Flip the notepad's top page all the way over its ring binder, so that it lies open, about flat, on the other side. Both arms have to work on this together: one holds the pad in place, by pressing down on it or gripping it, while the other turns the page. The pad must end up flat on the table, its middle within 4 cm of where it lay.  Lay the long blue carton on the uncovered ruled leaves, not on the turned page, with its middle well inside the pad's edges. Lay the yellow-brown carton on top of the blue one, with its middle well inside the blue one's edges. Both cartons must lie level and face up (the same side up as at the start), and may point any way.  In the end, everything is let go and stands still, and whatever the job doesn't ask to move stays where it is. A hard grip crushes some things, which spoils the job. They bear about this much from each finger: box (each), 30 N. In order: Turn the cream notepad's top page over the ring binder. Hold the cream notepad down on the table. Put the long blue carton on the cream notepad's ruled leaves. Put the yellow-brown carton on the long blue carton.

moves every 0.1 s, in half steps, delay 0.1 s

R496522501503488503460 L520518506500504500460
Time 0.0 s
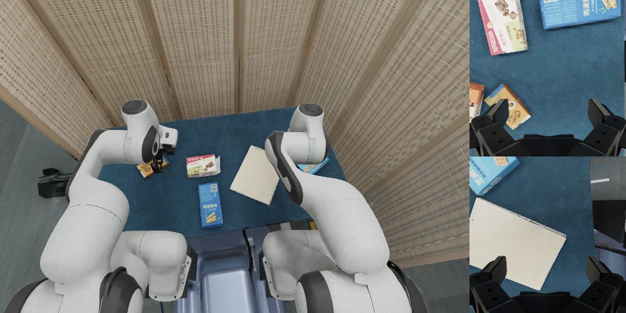C560 R553714360500600496502496400085e556626245 L428710359499600502503502400085e432626240

R491544503507476507460 L538534514500508500460
R486582505511460515460 L570564525499516499460
R480614502513446520460 L594590533497520500460
R475634496515438525466 L608608537496522498460
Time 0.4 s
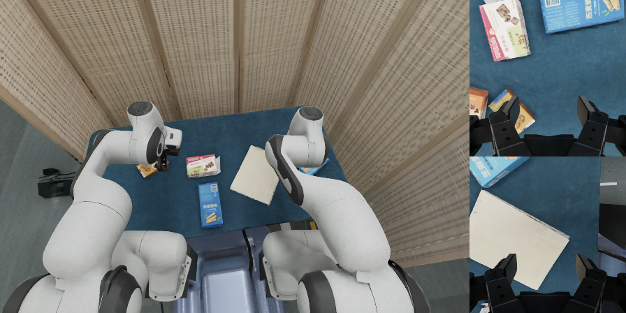C560 R553721361497600500518501402055e559625246 L435715362499600504496504400053e431625244

R472640490515436525475 L612616538494524500460
R471638483516434526484 L610616540493522498460
R471636480516434526493 L609616541493522498466
R473632473517434525500 L607616542494520497476
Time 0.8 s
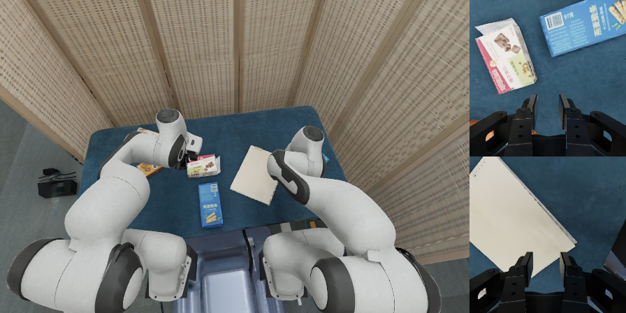C560 R549740360484599504548512413030e565623253 L450730367499600503483503402014e431620258

R476630468516434523500 L607616542494520497486
R476628457518434522500 L609616544494520497500
R479624448518434522500 L609616544493520498500
R485610440516440518500 L599612542494518500500
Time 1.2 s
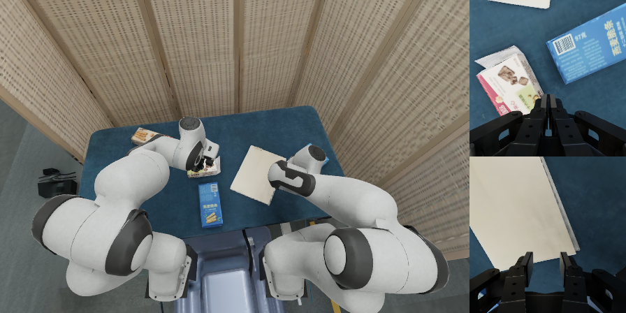C560 R545757355468595505571527435030e569621266 L465745372500600502471502404001e435619276

R491598435516442515500e419480616 L589610540494518500500
R497580438515450510500e409486596 L567596534496514501499
R500568438512454508500e406492578 L548584529497510500499
R503550451508468503500 L529558520497506500499
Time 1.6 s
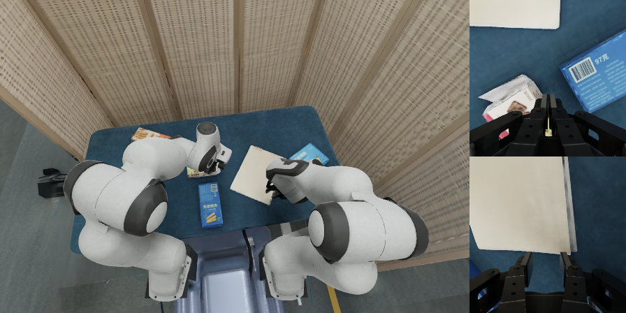C560 R543768348461592504581537455030e562618277 L476758376501600501462501407001e439620293

R503530468503480503500 L518536513
R501514486501490504500 L511518509
R497504494501496504500e500500508 L507508507
R496500498 L505506506
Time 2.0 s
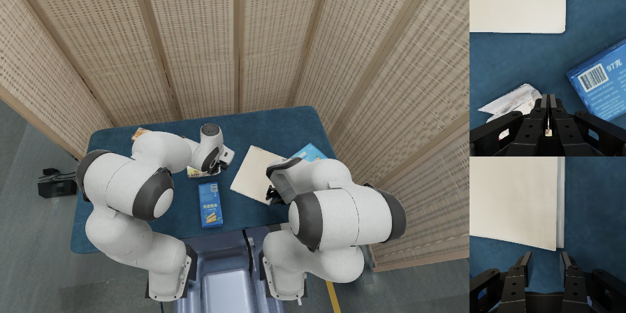C560 R544771344461592502585537462030e555618282 L477762377501600500461500408001e440622299

R494500500 L506508503
Re507500505 L504508502
Re510500505 L504508502
Re510500505 L504506502
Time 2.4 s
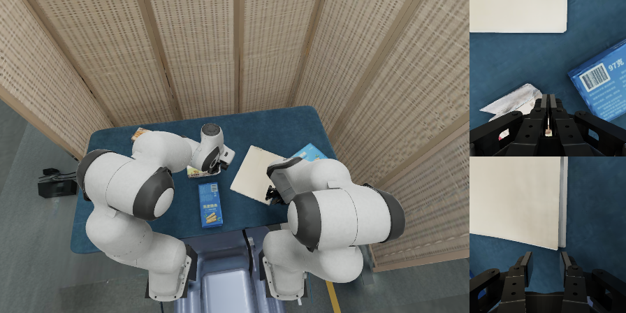C560 R543771344459591502584539462030e555618282 L477762377501600500461500408001e440622299

Re510500505 L503504500
Re510500505
Re510500505
Re511500503
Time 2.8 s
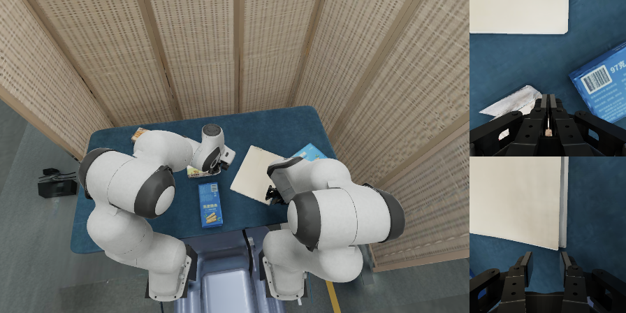C560 R543772344459591502584539462030e555618282 L478763377501600500461500408001e440622300

Re510500502
Re510500502
Re511500500
Re511500500
Re511500500
Re511500500
Re511500500
Re511500500
Re511500500
Re511500500
Re511500500
Re511500500
R501512501
R503524503
R503538503
R506550503
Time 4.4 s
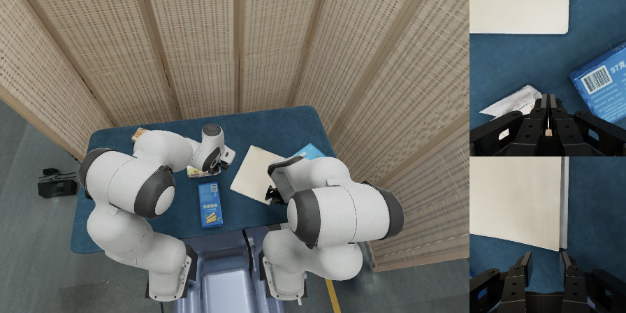C560 R543773344457590503583541462030e555618286 L478763378501600500461500408001e440622300

R507550502497498494500
R507546502496498493500
R507538502499498493500
R507530502499498493500
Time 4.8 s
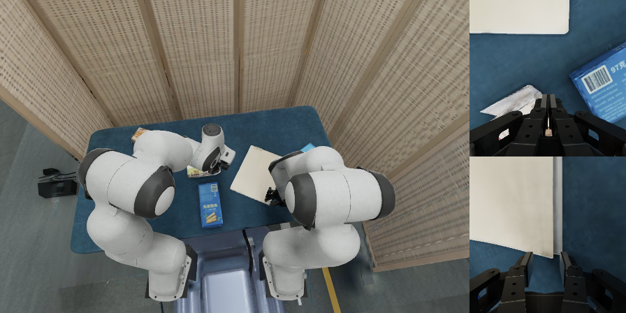C560 R543778344457590502583540461030e555620295 L478763378501600500461500408001e440622300

R507522502500498494500
R508518500500496494500
R507514502500498494500
R508514500500498494500
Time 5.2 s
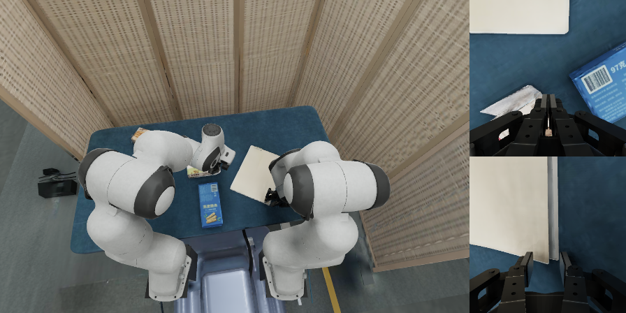C560 R543781344457590502583540461030e555621299 L478763378501600500461500408001e440622300

R507512502500498494500
R506512500500498494500
R503514503500498494500
R500516503499498493500
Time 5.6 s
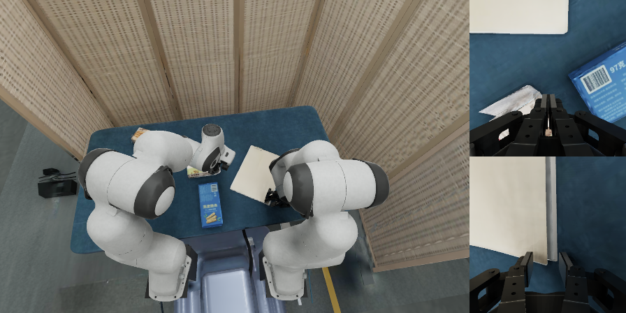C560 R543781344457590503583540461030e555621300 L478763377501600500461500408001e440622300

R490514507499498493500
R478510512497496494500
R477504513499496496500
R478498512
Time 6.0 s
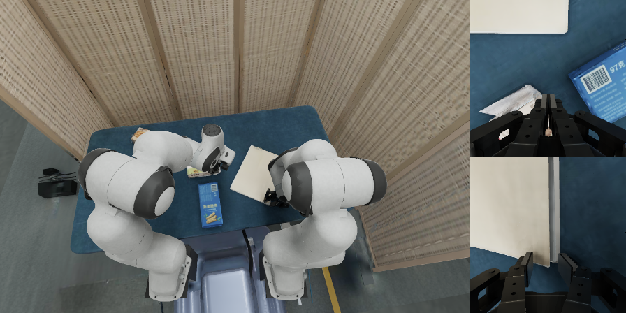C560 R541782345458591502584540462030e554621301 L478763377501600500461500408001e440622300

R481496509
R483494508
R483492508497502494500
R484488506497502494500
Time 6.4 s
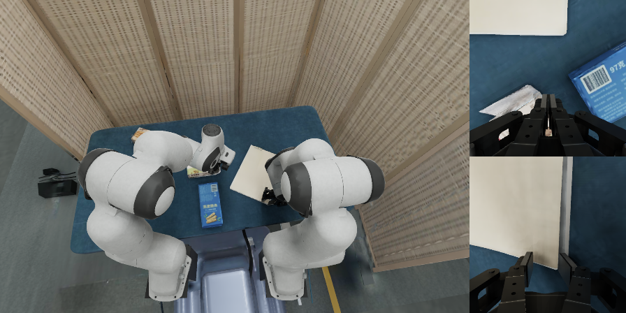C560 R539781346457590502584540463030e553621302 L478763377501600500461500408001e440622300

R484486504496508496500
R486482502494514497500
R490476504493520498500
R493472507493526498500
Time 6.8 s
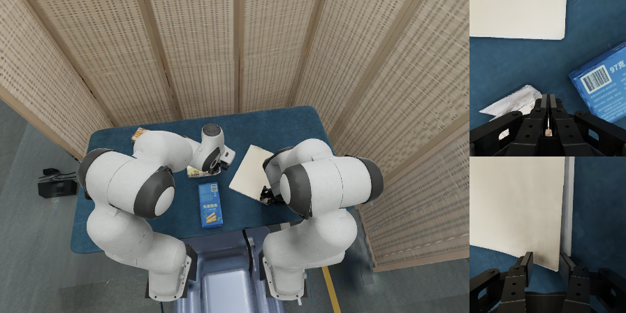C560 R537780347457590502582540459030e553621301 L478763377501600500461500408001e440622300

R495468507492528500500
R495464507493528501500
R498462507490536504500
R501458507488544505500
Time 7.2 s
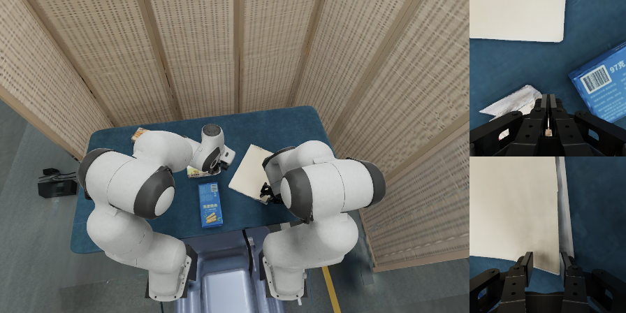C560 R537778350457590505574538445030e553620298 L478763377501600500461500408001e440622300

R504458507486548508500
R507456507484552509500
R510460505486548508500
R511464503486546508500
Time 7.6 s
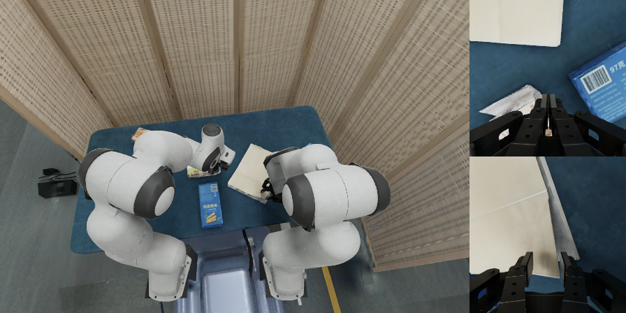C560 R537774353456589510557536426030e553619293 L478763377501600500461500408001e440622300

R510468502488542508500
R510472502488540508500
R508474503488540508500
R508474503488540508500
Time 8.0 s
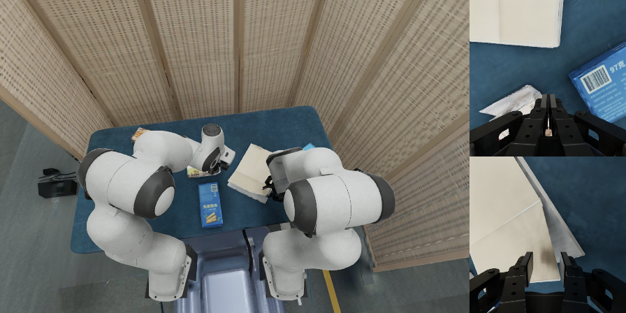C560 R539771355456589513540533414030e554619290 L478763377501600500461500408001e440622300

R511474509487544509500
R512472513487548509500
R513472518487552509500
R515472522487552509500
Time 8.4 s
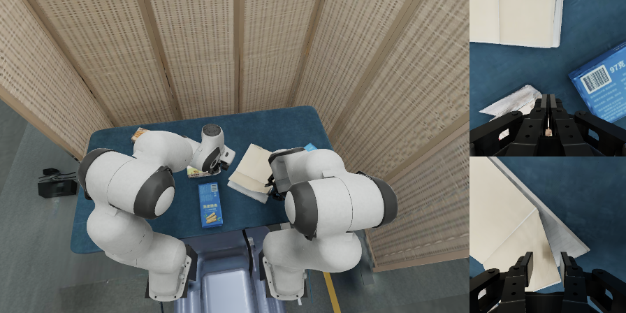C560 R541769357456588517520527406030e554619288 L478763377501600500461500408001e440622300

R517472530487552509500
R521474540488550508500
R520468530493538507470
R518464516497524503470
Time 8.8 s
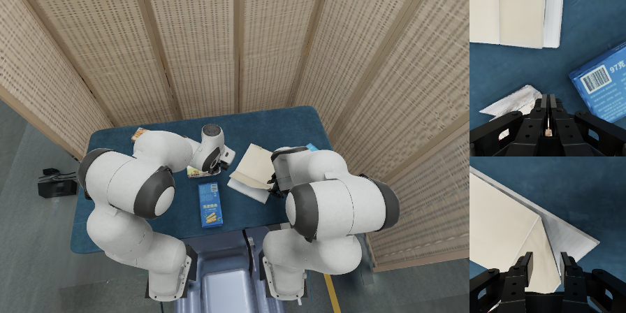C560 R543767361457588520499522403029e554618287 L478763377501600500461500408001e440622300

R514464506493514504472
R513462502487508504481
R513458499481504506491
R514456501478504509500
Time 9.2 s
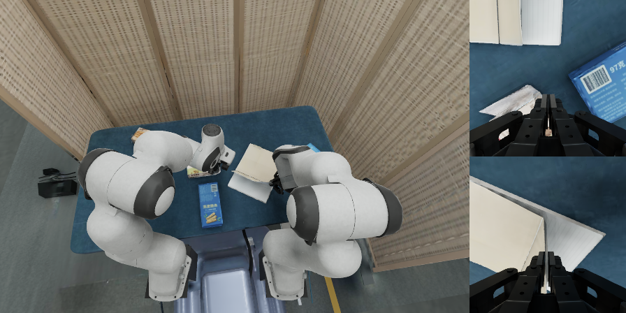C560 R544763363456588518493517402004e555618284 L478763377501600500461500408001e440622300

R517446498488510508500 L517500492
R517436492501516504500 L535502484
R516428496511520503496 L562506475
R514422498517522501496 L580512469
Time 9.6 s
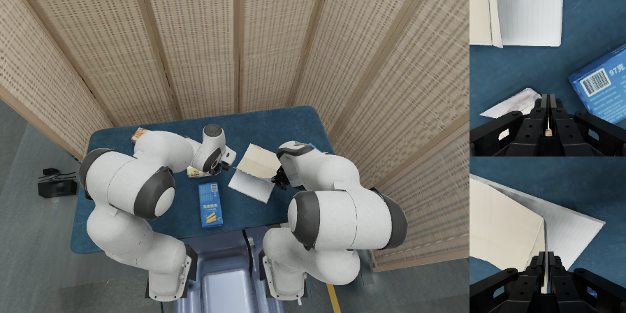C560 R547757366454587518487514402004e555618278 L481763376501600500461500408001e441622300

R510436493514518501496 L569512474
R511440498517520501496 L572524480
R513444502517520501496e480518404 L573534487
R511458500514518501496e480516423 L561532498
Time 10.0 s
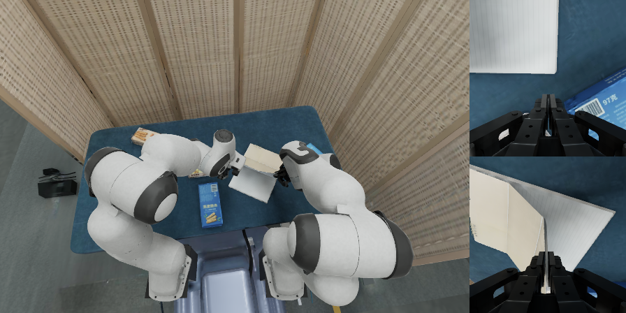C560 R548748368455584529480522405004e553619267 L491764370500600500460500408001e444623300

R511462503513518499496 L568548500
R510470505511516498496 L568556503
R508476503509514497496 L561554507
R506484497506510497496 L551560508
